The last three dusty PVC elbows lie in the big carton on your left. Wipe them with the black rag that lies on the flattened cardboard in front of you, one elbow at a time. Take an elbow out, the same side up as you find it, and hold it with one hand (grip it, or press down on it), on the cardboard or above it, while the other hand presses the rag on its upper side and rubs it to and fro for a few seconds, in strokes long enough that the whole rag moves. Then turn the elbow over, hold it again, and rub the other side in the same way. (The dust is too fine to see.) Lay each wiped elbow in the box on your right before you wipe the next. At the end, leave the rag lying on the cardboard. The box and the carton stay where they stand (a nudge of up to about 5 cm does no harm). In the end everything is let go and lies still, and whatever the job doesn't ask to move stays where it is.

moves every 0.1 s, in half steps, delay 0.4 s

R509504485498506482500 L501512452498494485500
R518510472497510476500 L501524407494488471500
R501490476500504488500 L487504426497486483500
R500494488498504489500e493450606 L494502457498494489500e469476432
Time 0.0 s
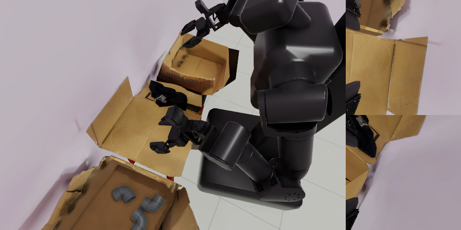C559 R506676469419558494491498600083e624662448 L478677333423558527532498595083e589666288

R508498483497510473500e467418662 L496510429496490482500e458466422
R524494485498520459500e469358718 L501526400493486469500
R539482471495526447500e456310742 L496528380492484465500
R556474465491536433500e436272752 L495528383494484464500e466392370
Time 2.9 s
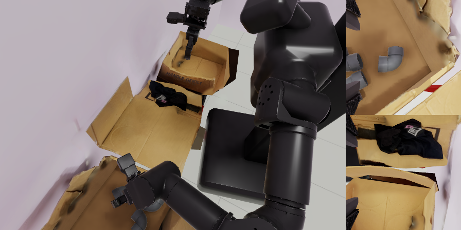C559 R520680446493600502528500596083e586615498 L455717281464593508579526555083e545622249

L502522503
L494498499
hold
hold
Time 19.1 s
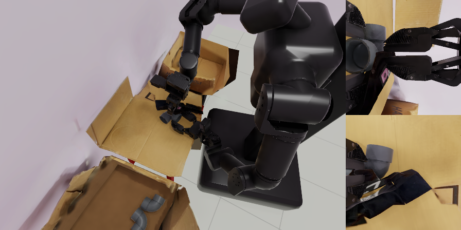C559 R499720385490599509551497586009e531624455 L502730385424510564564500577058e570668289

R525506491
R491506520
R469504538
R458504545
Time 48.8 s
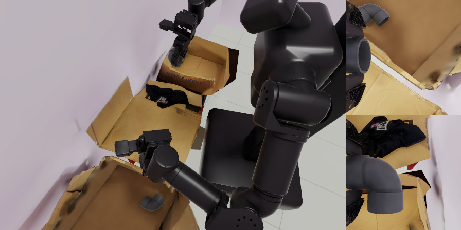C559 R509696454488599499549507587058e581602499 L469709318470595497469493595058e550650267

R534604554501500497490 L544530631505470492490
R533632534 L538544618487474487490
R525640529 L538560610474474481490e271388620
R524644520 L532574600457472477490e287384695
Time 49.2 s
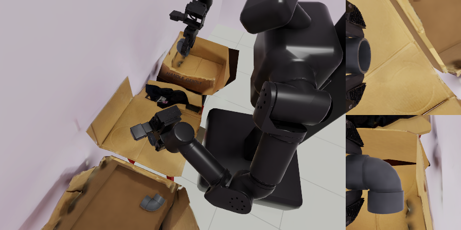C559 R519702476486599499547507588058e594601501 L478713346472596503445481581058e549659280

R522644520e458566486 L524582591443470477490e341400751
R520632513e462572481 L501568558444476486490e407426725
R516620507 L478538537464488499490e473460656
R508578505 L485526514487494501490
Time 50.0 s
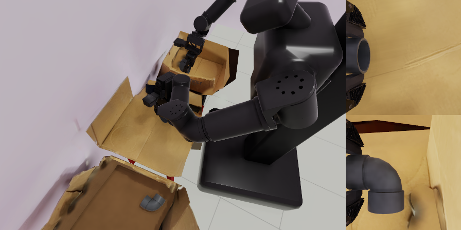C559 R524749483487599499547507588058e581617497 L488732378496595470424516563058e512641324

R503504498500500500514 L496482505498500501516
R505476497500500500516 L498450515498502501512
R505446497500500500510 L501422525498502501505
R494414494 L506426525500526504500
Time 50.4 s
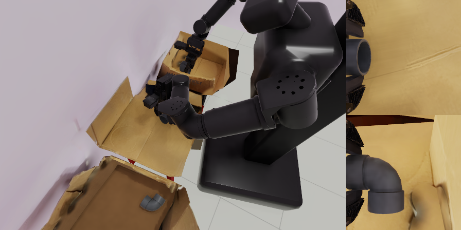C559 R524753484487599499547507588060e580619496 L489734378497595470424517562067e511639327

R488398489 L516444514501546506500e465434489
R483378480498498501489 L529470494499568506500e464430476
R480364472498498501488 L528478485496584509500
R472358466498498504481 L534488479497586514500
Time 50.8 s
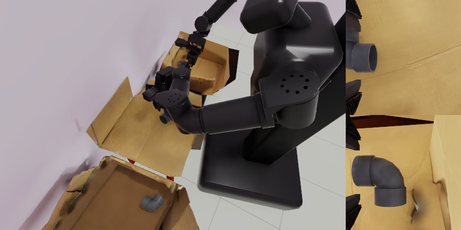C559 R526743484488599500547506588076e585614498 L490722382494595470428517568080e507631327

R473360465500498504486 L535490480500582519500
R464388447500498504485 L533494482506578529500
R455416429499498503490 L533498482509576537500
R443456401499498503491 L538504478513572544500
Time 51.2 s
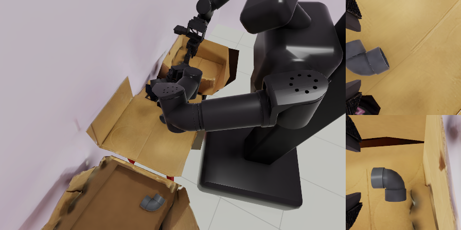C559 R523718479489599499548506588064e592605500 L497717381473594479474514595080e501620323

R431480383499498503495 L538508481518570548500
R434496369498498501494e412560480 L535520476520562551500e521576485
R432498373e410570469 L531526481526554552500e533608444
R439506368497500499494 L518540487536540558500e562644402
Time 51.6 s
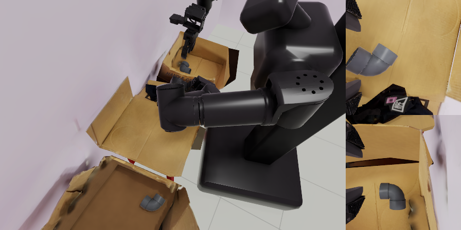C559 R517701469488599499548506588050e591603500 L502716380448585505519507598080e500615321

R438506374 L514552492543534561500e593662397
R446524387503500498500 L505566490548520562500e637676410
R454540397505500497500 L500572493552508557500e688680458
R464560405508500495500 L502548496534502535500e641618480
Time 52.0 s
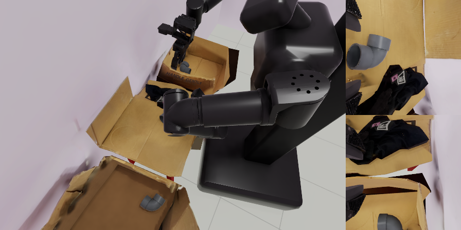C559 R503699443487599500547506588044e574613495 L507717380431560541554504584080e505627319

R471574412510502494500 L506528491516500518500e589564484
R475580414511502491500 L506516487
R474578417511502491500
R486546455507502496500
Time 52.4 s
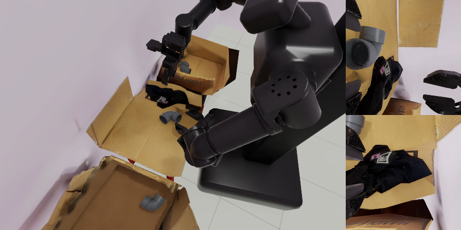C559 R490706418488599503547503588041e552625480 L506726382424512564564500577080e525655306

R499518491e488496484 Le505500485
R500506507e494490501 Le505500485
R498500504
hold
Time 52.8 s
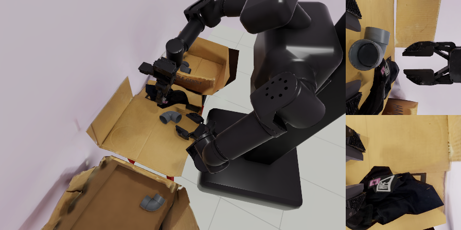C559 R486719401493599509547495588041e541632464 L507729380423510563563500578080e534661304

L502498503
hold
hold
hold
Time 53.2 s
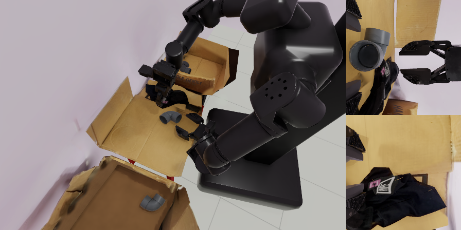C559 R486719402493599510547495588041e539632463 L507729380423510563563500578080e535661303

hold
hold
hold
hold
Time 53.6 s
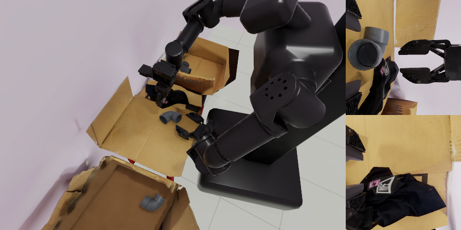C559 R486720403493599510548495588041e539632463 L507728380423510563563500578080e535661302

hold
Le514502473
Le530506450
L496502493e545508444
L496500498e553510446
L497502495e561508443
L501506490e570508442
L500506488e579508446
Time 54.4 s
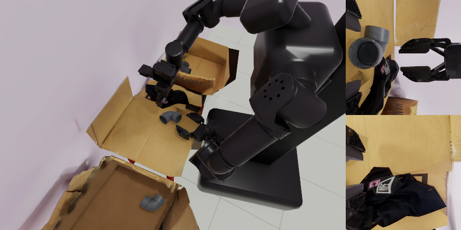C559 R486719402493599510548495588041e539632463 L507728381423509563563500577080e540662297

L496506490e590508448
L494504490e604508451
L493504488e559504466
L491508482e572502464
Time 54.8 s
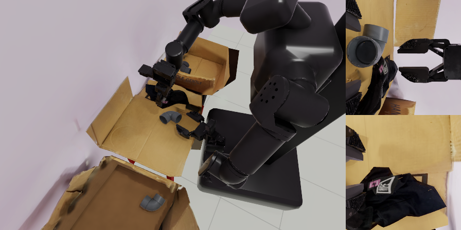C559 R486719402493599510548495588041e539632463 L508728381422509562563499578080e548664291

L490508480494502501500e526496477
L493508481494502501500e537498477
L492506486495504503500e508496483
L493508481494500501500e532498480
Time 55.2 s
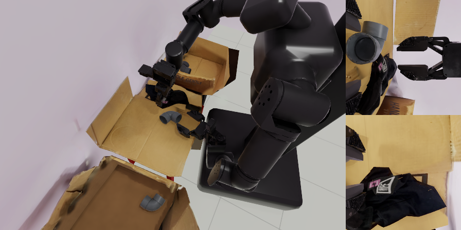C559 R486719402493599510548495588041e539632463 L508727383423509563563498578080e555665288

L494506490494504501500e505494485
L483502485e524498485
L483496496e492496495
L488500489e517500494
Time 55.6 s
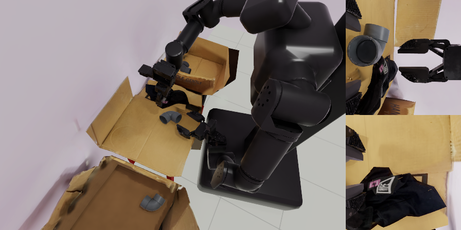C559 R486719402493599510548495588041e539632463 L508728382423510563563498578080e557665287

L494498501e488498500
L496502493e514502496
L498498504e488498503
L497502492e513502499
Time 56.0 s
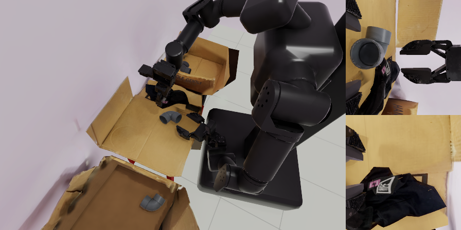C559 R486719402493599510548495588041e539632463 L507728381423510563563500577079e559665285

L500498504e488498503
L499502494e513502499
L500498504e488498503
L499502494e513502499
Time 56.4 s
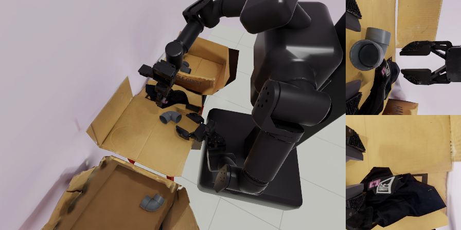C559 R486719402493599510548495588041e539632463 L507728380423511563563500578079e559665285

L500498504e486498504
L499502494e513502499
L500498504e488500503
L499502494e513502499
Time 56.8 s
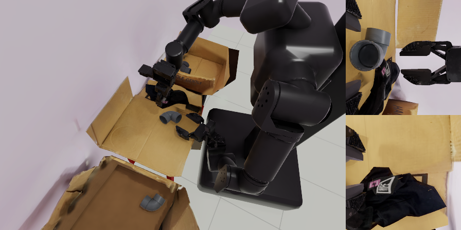C559 R486719402493599510548495588041e539632463 L507728381424510564564500577079e559665285

L500498504e486500504
L499502494e513502499
L500500504e489500505
L499504494e513502499
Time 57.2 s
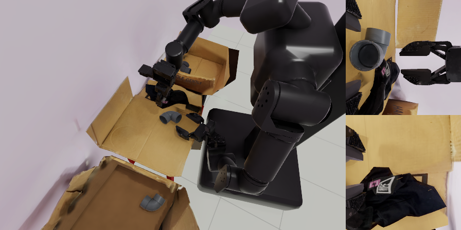C559 R486719402493599510548495588041e539632463 L507728380423511563563500578079e559665285

L501498506e486500504
Le513502499
L501498506e488500503
L499502494e513502499
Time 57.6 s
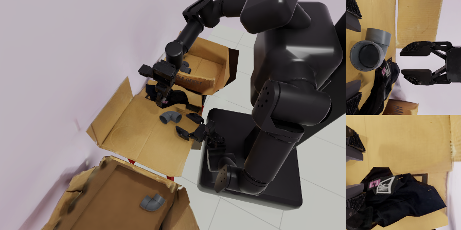C559 R486719402493599510548495588041e539632463 L507728381424510564564500577079e559665285

L501498506e486498504
L499502494e513502499
L500498504e488498503
L497502492e513502499
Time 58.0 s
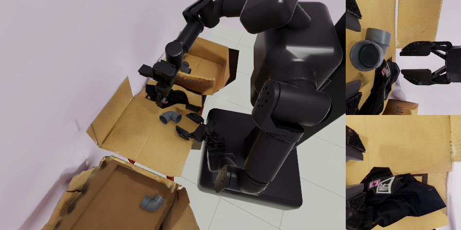C559 R486719402493599510548495588041e539632463 L507728381424510564564500577079e559665285

L500498504e486498504
L497504492e513502499
L502500503e488498503
L497502492e513502499
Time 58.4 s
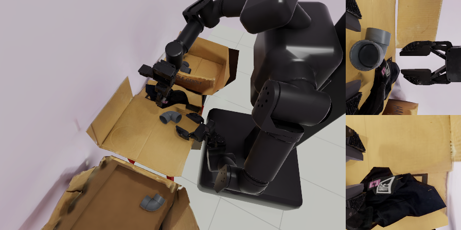C559 R486719402493599510548495588041e539632463 L507728380423511563563500577079e559665285

L501498506e488498503
L499502494e513502499
Le486498504
L499502494e513502499
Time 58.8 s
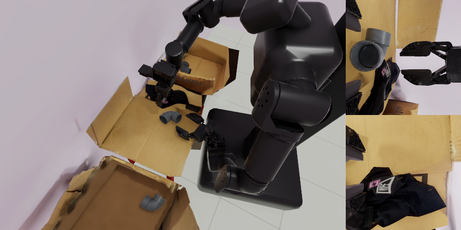C559 R486719402493599510548495588041e539632463 L507728380423511563563500578079e559665285

L500498504e488498503
L497502492e513502499
L501498506e486498504
L499502494e513502499
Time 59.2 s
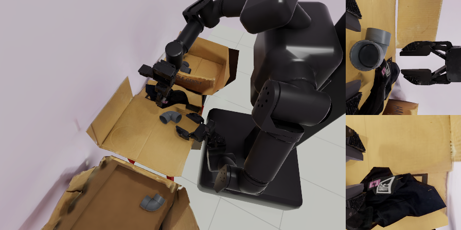C559 R486719402493599510548495588041e539632463 L507728380423511563563500577079e559665285

L500498504e488498503
L497502492e513502499
L500500504e486498504
L499504494e513502499
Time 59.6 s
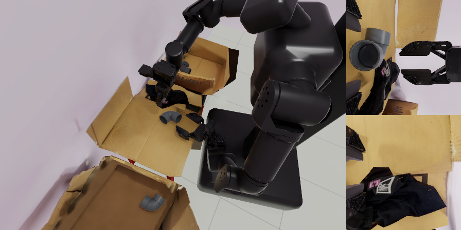C559 R486719402493599510548495588041e539632463 L507728381424510564564500577079e559665285

L501498506e488500503
L500500496
L501498506
hold
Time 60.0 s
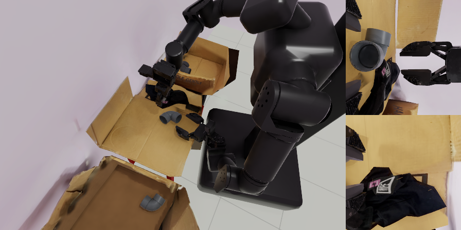C559 R486719402493599510548495588041e539632463 L507728381424510564564500577079e559665285

hold
hold
hold
hold
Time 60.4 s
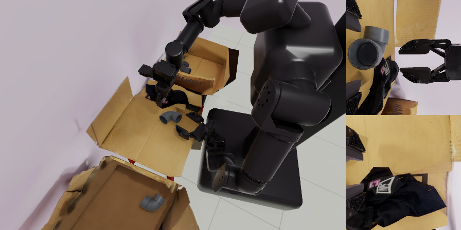C559 R486719402493599510548495588041e539632463 L507728380423511563563500577079e558665285

hold
hold
hold
R485540507 L485502510500502500500
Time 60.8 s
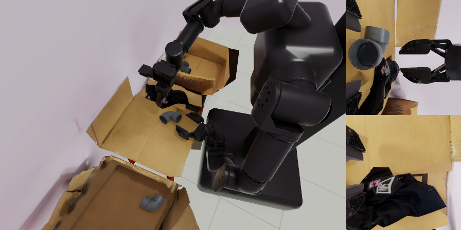C559 R486719402493599510548495588041e539632462 L507728380423511563563500577079e558665285

R472578515500502500500 L472502520500504500500
R483578518 L469500519501504502480
R494558513 L478500514499502503480
R498538504 L490500506498502501460
R502530503 L497500502500500500460
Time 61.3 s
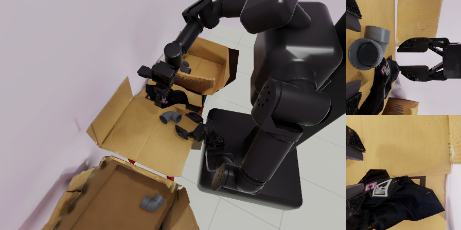C559 R482726403492599509548496588041e539633461 L504729382424511564564500577079e557665286

R504516500502500499484 L500502500500500500460
R504506500502500499484 L502502499500500500460
R503502498499500498475 L502502499504500495460
R504502495497500499482 L502504499509500492490
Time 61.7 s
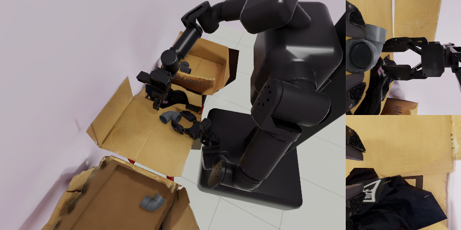C559 R481735405493599509549495587041e538635457 L502729384425510565565500576057e555665288

R504502495500500500474 L502508499515498486490
R507504500502500499480e494492499 L503510501519496481490
R508506505501500497488e496492500 L506512499510498489490
R506506506502498499492 L508514497
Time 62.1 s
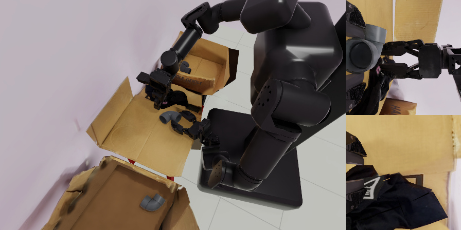C559 R481735405493599510549495587024e538635456 L501729384425510565565497576057e555665288

R508486509497500502492 L506512499
R511468514490502504492 L507510500
R511452517487500506492 L506508501
R508444514485498507492 L504508500
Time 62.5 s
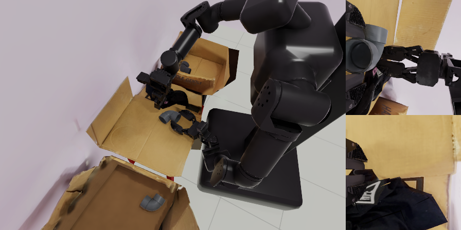C559 R481734404493599509548496587009e538634458 L501729384424509565563484576057e557667291

R512440523484500508492 L504508500
R514438529484500508492 L504508500
R507460515489498505492 L504506500
R497480495495498503492 L504506500
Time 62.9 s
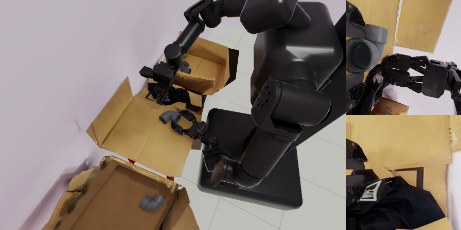C559 R484728410491600503549502587009e543632467 L501729384424509565563484576057e557667291

R496490486 L503504501
R495492492
R495492492
R495492492
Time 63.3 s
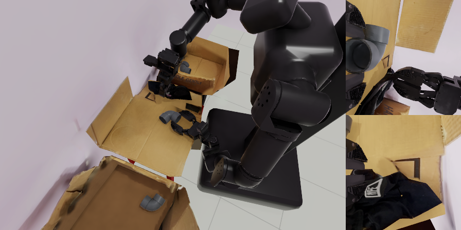C559 R487721414488599496549509587009e549628476 L501730384424510565563485576057e557667291

R496494493
R497498495
hold
hold
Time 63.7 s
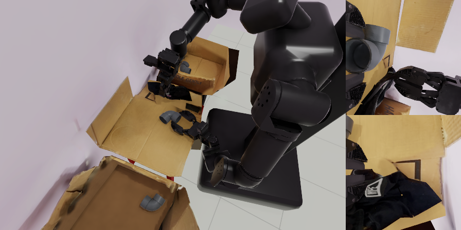C559 R487721414487599496549510587009e549628476 L501730384424510565563485576057e557667291

hold
hold
R547484499
R592468497500502500492
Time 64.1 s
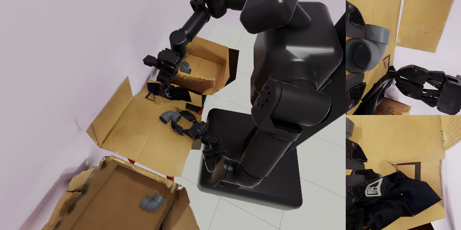C559 R486720413487599496548510587009e550627477 L501730384424510565563485576057e557667291

R609468479
R598472465501500497492
R563480439502500496492
R535488417504500495492
R513492400505498497492
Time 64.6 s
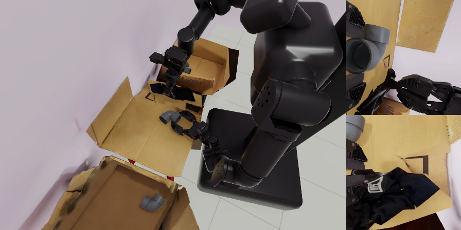C559 R499715413486599496550510586009e553628480 L501730384424510565563485576057e557667291

R508494400508498497492
R501508415510500496492
R496520429510500496492
R488538458511502495492e451496434
